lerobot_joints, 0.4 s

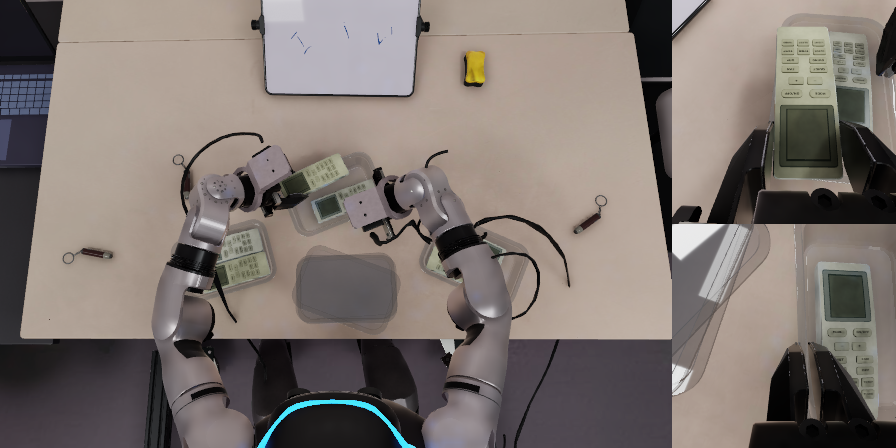R joints -74 -31 57 50 11 -12 73, 339 -41 33, -7 58 -81, 93 34 16, 3. L joints -65 38 -36 35 -22 30 -60, 388 65 70, 29 -67 -68, -91 -42 3, 43. Camera 153 -13 846, 21 1 -98, -2 -100 -2
{"right_j1.pos": -73.7, "right_j2.pos": -31.0, "right_j3.pos": 57.0, "right_j4.pos": 49.9, "right_j5.pos": 10.9, "right_j6.pos": -12.0, "right_j7.pos": 72.7, "right_grip.pos": 3, "left_j1.pos": -64.9, "left_j2.pos": 38.4, "left_j3.pos": -35.9, "left_j4.pos": 34.5, "left_j5.pos": -22.0, "left_j6.pos": 30.1, "left_j7.pos": -59.6, "left_grip.pos": 50}

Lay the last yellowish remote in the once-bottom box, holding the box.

{"right_j1.pos": -75.3, "right_j2.pos": -31.9, "right_j3.pos": 62.2, "right_j4.pos": 50.1, "right_j5.pos": 15.3, "right_j6.pos": -12.6, "right_j7.pos": 71.1, "right_grip.pos": 0, "left_j1.pos": -69.5, "left_j2.pos": 34.1, "left_j3.pos": -37.6, "left_j4.pos": 42.1, "left_j5.pos": -20.1, "left_j6.pos": 25.4, "left_j7.pos": -62.6, "left_grip.pos": 0}
